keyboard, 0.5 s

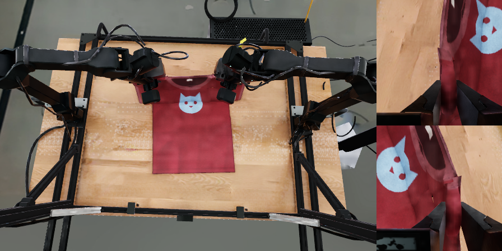R 124 752 371, -44 84 31, 30 -19 94, 12. L -108 761 368, 43 86 26, 20 19 -96, 12. Camera 913, 1 97 25, 100 -1 0

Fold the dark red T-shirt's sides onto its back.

R> r4 s30 i3 e1 j2 x12 L> a1 r3 s30 i3 q1 l2 x12
